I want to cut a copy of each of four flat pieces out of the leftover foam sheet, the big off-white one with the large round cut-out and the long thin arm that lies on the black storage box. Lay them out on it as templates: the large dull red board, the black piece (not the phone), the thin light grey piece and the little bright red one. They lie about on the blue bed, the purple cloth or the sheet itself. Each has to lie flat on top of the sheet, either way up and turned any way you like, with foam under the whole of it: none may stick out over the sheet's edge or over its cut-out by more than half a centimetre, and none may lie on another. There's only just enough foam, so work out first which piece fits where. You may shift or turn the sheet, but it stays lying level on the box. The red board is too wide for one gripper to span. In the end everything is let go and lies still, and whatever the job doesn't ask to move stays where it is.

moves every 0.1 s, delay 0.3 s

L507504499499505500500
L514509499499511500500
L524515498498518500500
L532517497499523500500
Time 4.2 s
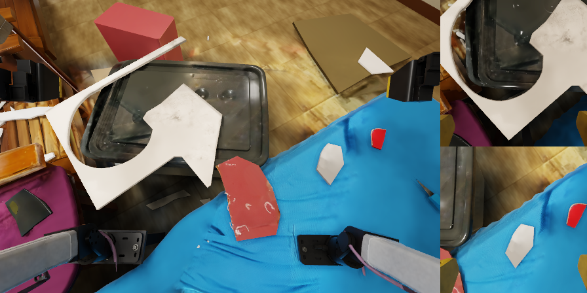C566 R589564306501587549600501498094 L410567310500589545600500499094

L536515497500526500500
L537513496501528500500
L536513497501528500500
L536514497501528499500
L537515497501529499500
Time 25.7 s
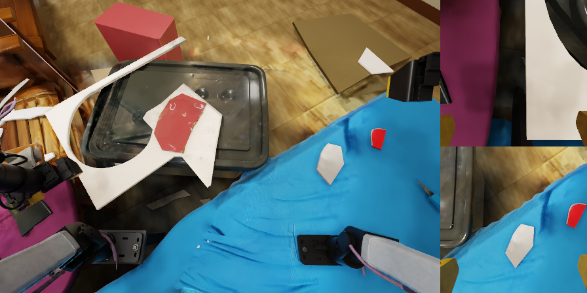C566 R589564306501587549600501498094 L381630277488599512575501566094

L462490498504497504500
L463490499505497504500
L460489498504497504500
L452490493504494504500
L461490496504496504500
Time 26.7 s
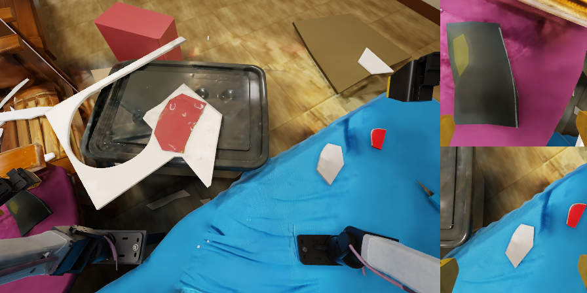C566 R589564306501587549600501498094 L357630268485598512563500578094

L479498504504500505500
L484501505503501505500
L486504506503501504500
L488505505503501504500
L491506504502500503500
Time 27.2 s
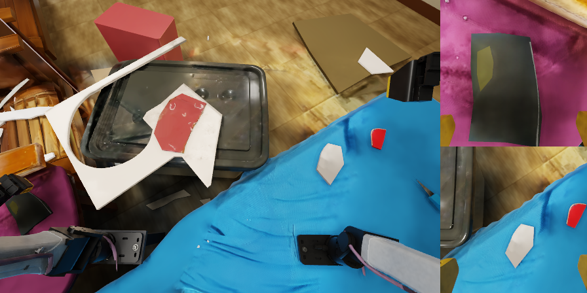C566 R589564306501587549600501498094 L350634266484598512560500580094

L493507503502500502500
L494508502
L495508502
L495505501
L496501502
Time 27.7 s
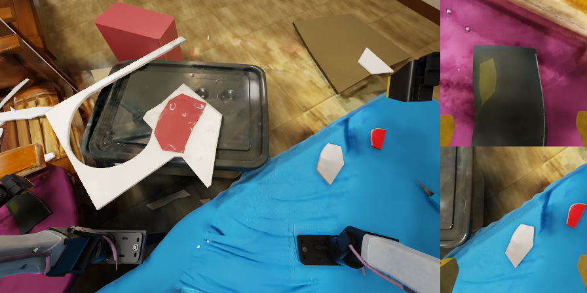C566 R589564306501587549600501498094 L348637267482598513560500580094

L495499502
L496499503
L497499502
L497499502
L498499502
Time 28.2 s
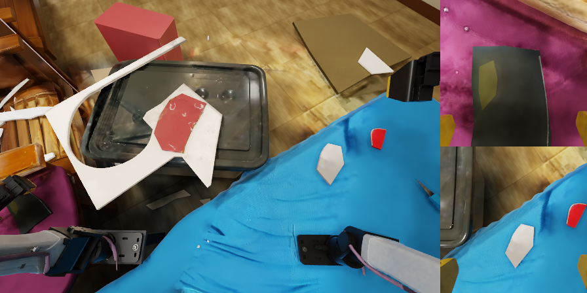C566 R589564306501587549600501498094 L347638266482598513559500581094

L498499502
hold
hold
hold
hold
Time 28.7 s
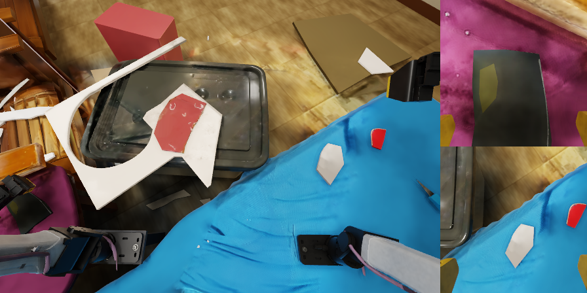C566 R589564306501587549600501498094 L347638267481597514560500580094

L496507499
L494515498
L494519498
L497518499
L499513500
L499510501
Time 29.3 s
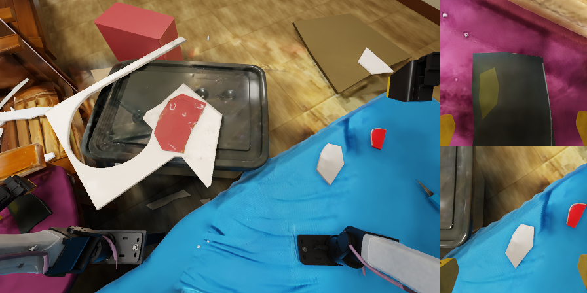C566 R589564306501587549600501498094 L346642266482597514559499580094

L499506501
L500504500
L502502500
L502502500
L503502499
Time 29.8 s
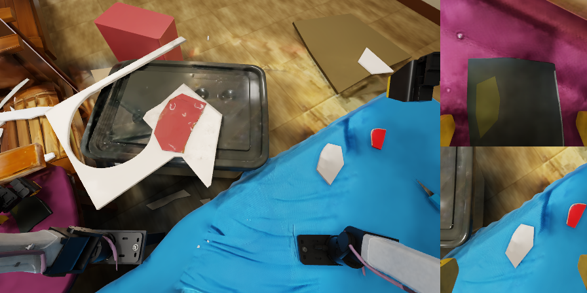C566 R589564306501587549600501498094 L345645267481597514560500580094

L503502499
L503502499500500499461
L502501500500500500461
L501500500500500500479
L500500500500500500479
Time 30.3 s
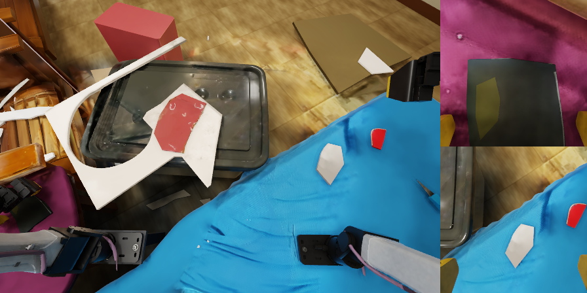C566 R589564306501587549600501498094 L345646267481597514560500580077

L500499500500500500479
L504487494
L507474488
L510452491500503500490
L510434497500505501490
L516444507500514501490
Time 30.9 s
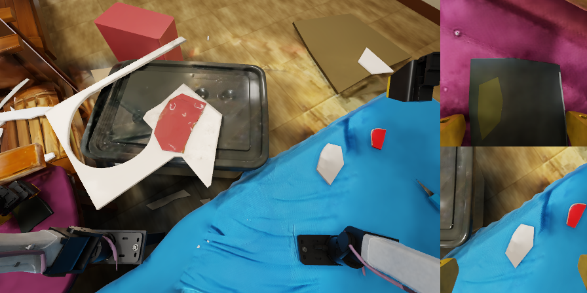C566 R589564306501587549600501498094 L346645265482597514559499580077

L524461510500520500490
L536484511499525497490
L540495512499528496490
L540498512499529497490
L538496512500529499490
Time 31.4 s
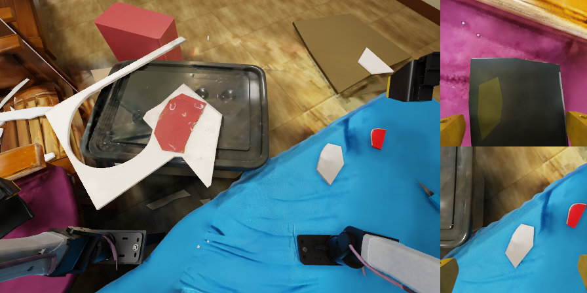C566 R589564306501587549600501498094 L351628266481597518570501571077

L535494513501529500490
L534494513501529501490
L534495513501529500490
L535496512501529500490
L535496512501529500490
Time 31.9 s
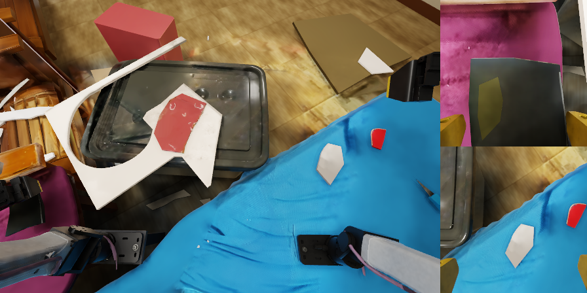C566 R589564306501587549600501498094 L364628270491597522590499543077

L536496512501529500490
L536496512501529500490
L536496511501528499490
L535496511501528499490
L536496510501528499490
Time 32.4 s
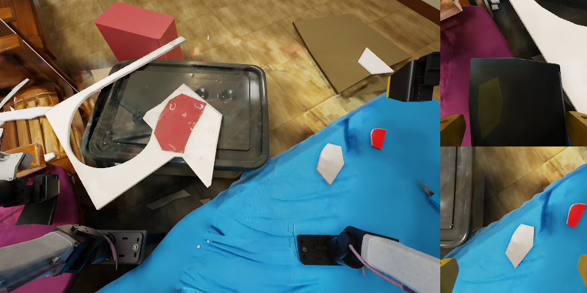C566 R589564306501587549600501498094 L376628275498597524600500508077

L537497510501528499490
L537497509501527499490
L536497509501527499490
L536496508500527498490
L536496508500527498490
